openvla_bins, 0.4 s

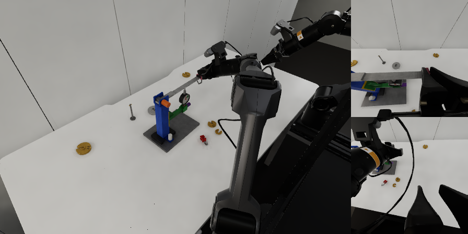R 347 -219 812, -56 31 77, 60 -48 64, 39. L 107 -186 864, -63 -6 77, 69 -50 53, 14. Camera 686, 0 -72 -69

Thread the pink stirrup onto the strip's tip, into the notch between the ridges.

128 128 128 128 128 128 101 128 128 128 128 128 128 58
